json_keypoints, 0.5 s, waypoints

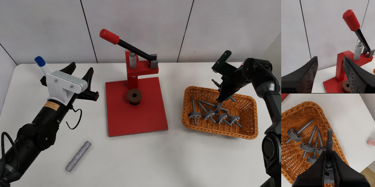R 422 -319 171, 24 9 -97, 76 -64 13, 10. L 375 166 385, 93 -33 -13, -34 -94 1, 49. Camera 6 5 927, 47 -1 -88, -2 -100 0
{"right": {"points": [393.3, -330.1, 287.2, 410.8, -309.0, 169.4, 433.6, -328.4, 173.2]}, "left": {"points": [262.6, 206.2, 400.8, 363.0, 133.5, 385.6, 386.3, 198.7, 385.3]}}

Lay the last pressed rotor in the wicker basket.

{"right": {"points": [389.0, -340.1, 290.2, 402.1, -323.7, 171.6, 417.8, -336.0, 173.3]}, "left": {"points": [262.7, 206.3, 400.7, 363.0, 133.3, 385.6, 386.5, 199.3, 385.3]}}
